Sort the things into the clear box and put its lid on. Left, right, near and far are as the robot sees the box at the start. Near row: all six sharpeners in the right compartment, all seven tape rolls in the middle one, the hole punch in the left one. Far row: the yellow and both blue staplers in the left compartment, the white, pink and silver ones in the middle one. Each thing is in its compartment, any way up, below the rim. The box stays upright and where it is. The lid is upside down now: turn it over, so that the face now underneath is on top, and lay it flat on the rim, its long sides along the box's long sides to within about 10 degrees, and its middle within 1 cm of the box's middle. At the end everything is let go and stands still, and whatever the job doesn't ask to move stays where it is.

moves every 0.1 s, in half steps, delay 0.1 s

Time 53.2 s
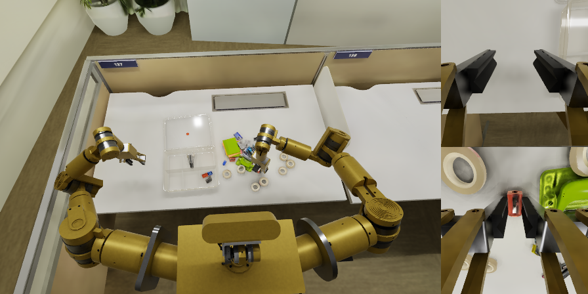C562 R556811380511598514421500562018e612723359 L396779375500599514600499504050e351721330

R498430504
R498430506
R498460506
R496488506
hold
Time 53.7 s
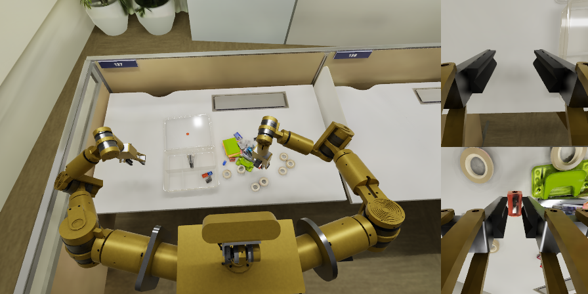C562 R555798380511598514421500562018e610717361 L396779375500599514600499504050e351721330

hold
R482502497500494504490e498502498
R426506492501478512490e478506493
R361506480505460522490e455510487
R310500461506446530490e437514478
R285488444508438533490e425514472
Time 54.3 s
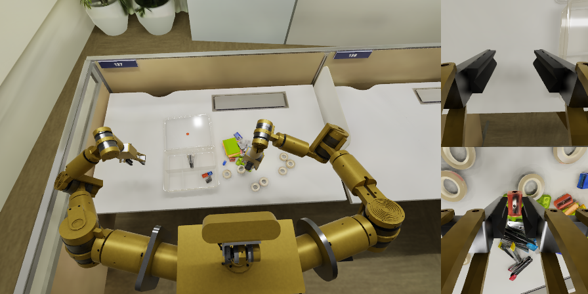C562 R528798376490598517408485537018e603719359 L396779375500599514600499504050e351721330

R286476428510440533490e424512468
R304466423510446533490e434510468
R348464429511458527490e447506473
R411476453507476514490e467504482
R467492480502490504490e484502491
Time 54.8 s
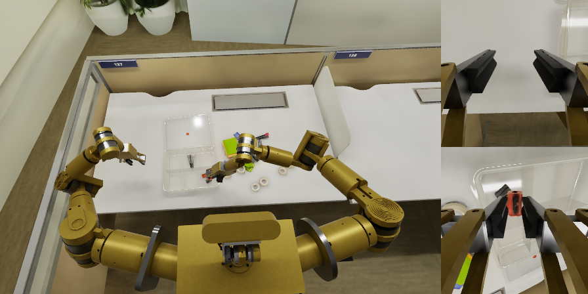C562 R486791361460590516408461495018e589721353 L396779375500599514600499504050e351721330

R492498494
hold
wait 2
R500512500
R502524498
R504524496
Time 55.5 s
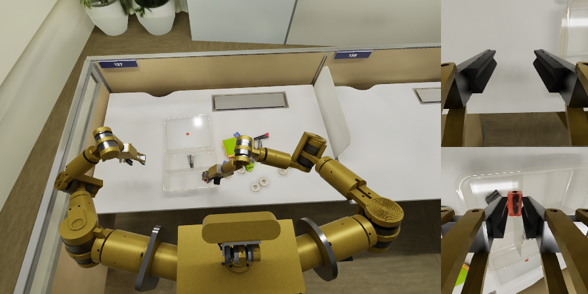C562 R483792359459590515409459492018e587722351 L396779375500599514600499504050e351721330

R502524498
R502528500
R502524498
R500524498
R498526498
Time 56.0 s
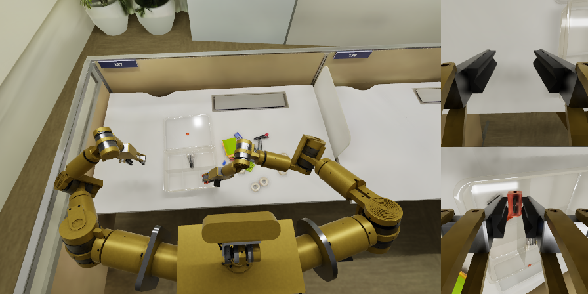C562 R483798359459590515409459492018e588726350 L396779375500599514600499504050e351721330

R498524496
R496524498
R496526498
R498524496
R498512498500500500514
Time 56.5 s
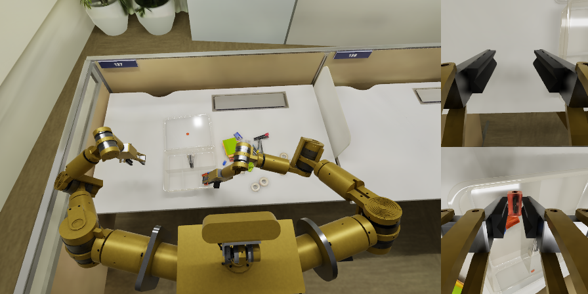C562 R482805359459590515409460492018e588728349 L396779375500599514600499504050e351721330

R500502498500500500508
R500500498500500500506
hold
hold
hold
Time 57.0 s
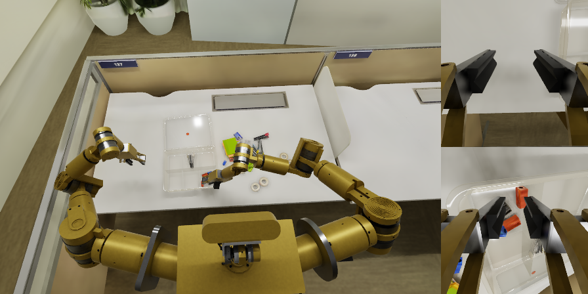C562 R482805359459590515409460492025e588728348 L396779375500599514600499504050e351721330

R500474500
R500450500
R496438504
R498438504
R498436502
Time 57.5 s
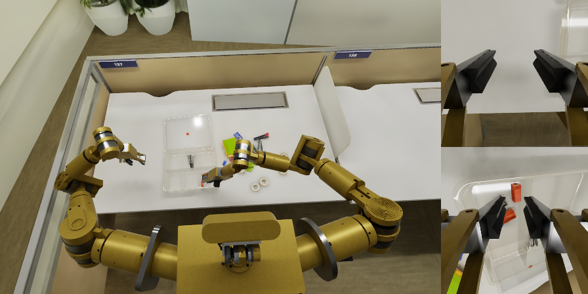C562 R483795359459590515409460492025e587724350 L396779375500599514600499504050e351721330

R496436502
R496462502
R498488502
hold
hold
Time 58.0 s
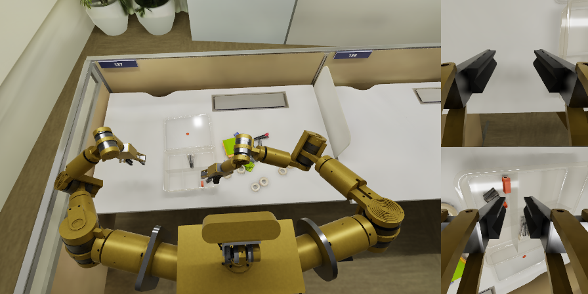C562 R482786359459590516409460492025e588720353 L396779375500599514600499504050e351721330

R510506505494506500500e506502502
R535520518480526499500e526508509
R568538530464548498500e549516519
R596548541450564497500e573522524
R613548548442576497500e587524523
R617540551442582497500e595522519
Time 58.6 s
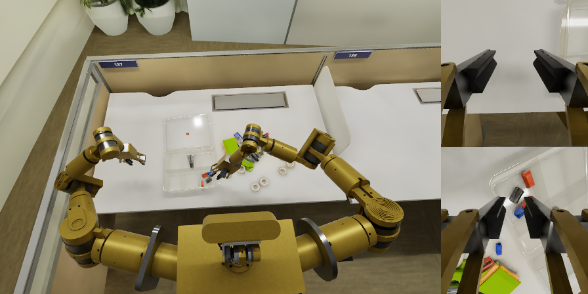C562 R500795365463593499419468549025e599723356 L396779375500599514600499504050e351721330

R611530548444578497500e593518515
R598518542452570497500e584512511
R578510536464556496500e566508506
R551506527478532497500e540504502
R519502511492512500500e518502501
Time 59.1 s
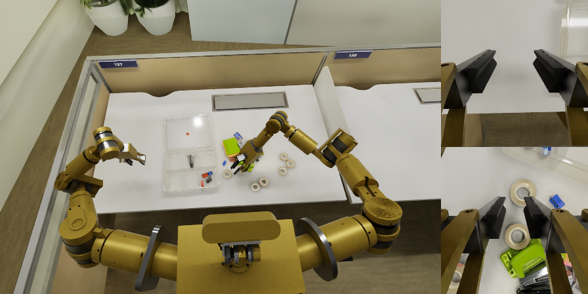C562 R521799374460590484457497590025e616726359 L396779375500599514600499504050e351721330

R506502502
hold
hold
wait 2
R490506495
R480510491
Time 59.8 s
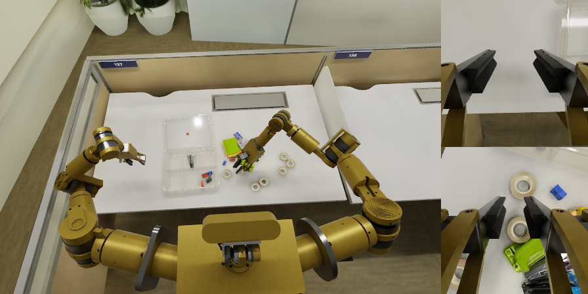C562 R522799374460590483461500592025e618726359 L396779375500599514600499504050e351721330

R475512487
R484508493
R486508491
R480510491
R477512487
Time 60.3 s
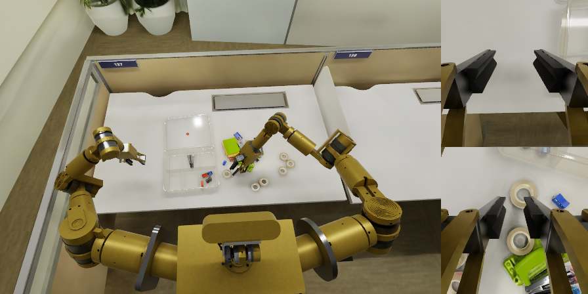C562 R518802373460590483461500592025e615727358 L396779375500599514600499504050e351721330

R484508491
R486510491
R482514491
R481516489
R486522493
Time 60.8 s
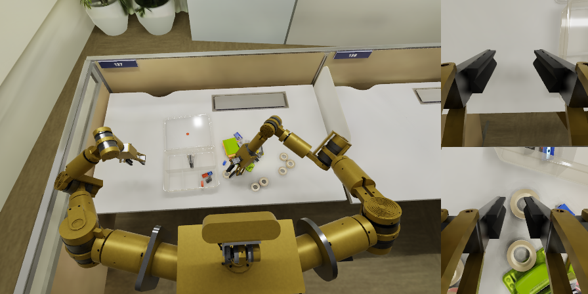C562 R513805370460590483461500592025e611729357 L396779375500599514600499504050e351721330

R492526496
R496528496
R498516496
R500504498
R500500500500498502475
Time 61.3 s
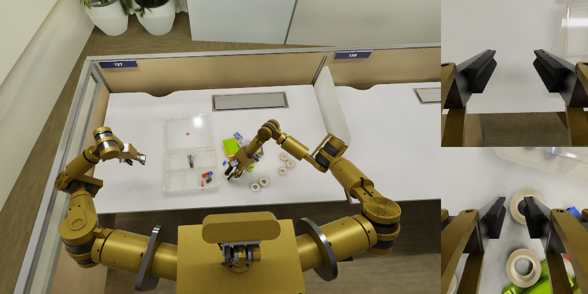C562 R512810370460590483461500592025e609731355 L396779375500599514600499504050e351721330

R500500500500498502475
R500502500500500500487
R500500500500500500491
R500500500500500500491
R500500500500500500491
R500470500
R500442500
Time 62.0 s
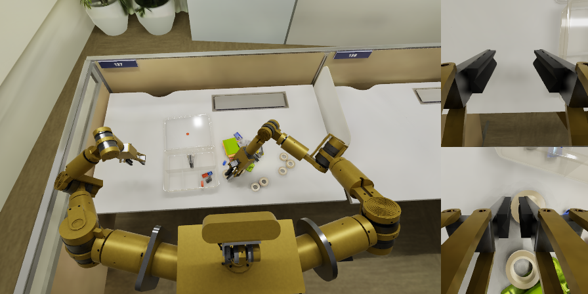C562 R512809368460590482460501592010e609730356 L396779375500599514600499504050e351721330

R498430504
R498430504
R500430504
R500430504
R498458506
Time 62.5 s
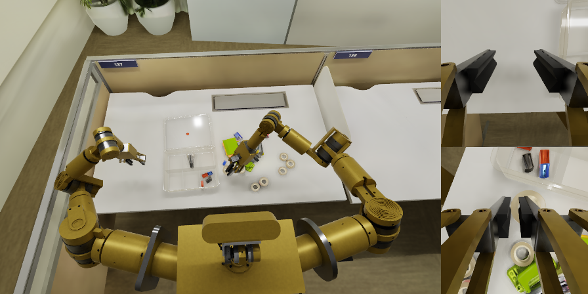C562 R512793369460590482460500592010e609724359 L396779375500599514600499504050e351721330

R498488504
hold
hold
R486502501500506500491e488498497
R446508505500518500491e460498492
R400514504498528500491e423494482
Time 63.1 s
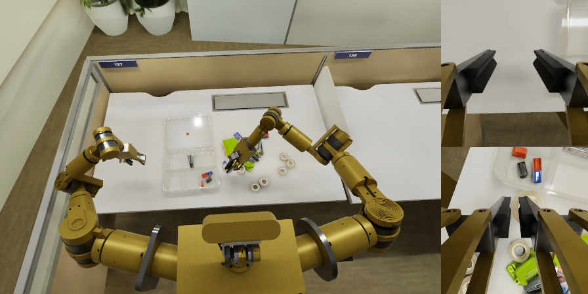C562 R507789371458590486467500594010e604721358 L396779375500599514600499504050e351721330

R364516494498536500491e396488470
R349512481500540500491e384482459
R349506471502536504491e387478452
R364500464504530506491e401478448
R398498464504522504491e421480453
